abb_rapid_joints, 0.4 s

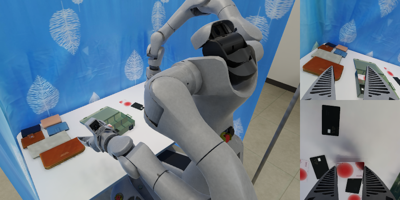R joints 53 -23 -151 -102 -33 35 18, 467 -148 45, 9 5 -100, -46 89 0, 79. L joints 143 2 -23 -162 -41 24 3, 350 298 159, 92 0 -40, 13 -95 29, 94. Camera -309 504 756, 63 -53 -56, -64 -77 0
T_ROB_R: MoveAbsJ [53.1,-23.2,-151.3,-102.3,-33.0,34.6,17.5], vmax, fine, tool0;
T_ROB_R: g_MoveTo 78.9;
T_ROB_L: MoveAbsJ [142.9,2.2,-23.0,-162.3,-40.9,24.4,3.2], vmax, fine, tool0;
T_ROB_L: g_MoveTo 93.7;

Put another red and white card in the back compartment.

T_ROB_R: MoveAbsJ [51.3,-10.9,-142.7,-96.7,-11.7,32.1,29.7], vmax, fine, tool0;
T_ROB_R: g_MoveTo 73.7;
T_ROB_L: g_MoveTo 95.0;
